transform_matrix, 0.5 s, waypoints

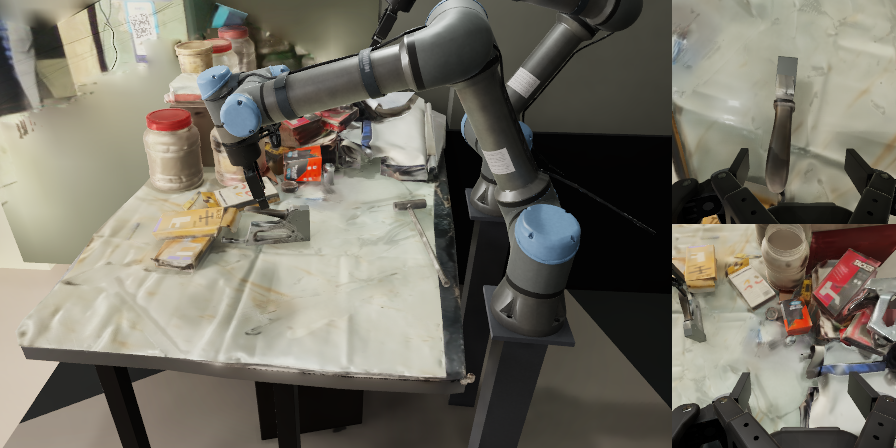R 373 -300 413, 46 -2 -89, -2 -100 1, 88. L 603 46 134, -26 -9 -96, -32 95 0, 88. Camera 305 1125 771, 10 -84 -54, -99 -12 0
right matrix: 0.886 -0.015 0.464 0.373 -0.007 -1.000 -0.020 -0.300 0.464 0.014 -0.886 0.413; gripper: 0.088
left matrix: -0.910 -0.324 -0.257 0.603 -0.312 0.946 -0.087 0.046 0.271 0.001 -0.962 0.134; gripper: 0.088

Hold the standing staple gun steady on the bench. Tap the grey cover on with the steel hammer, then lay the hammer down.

left matrix: -0.933 -0.225 -0.281 0.604 -0.215 0.974 -0.068 0.029 0.289 -0.003 -0.957 0.116
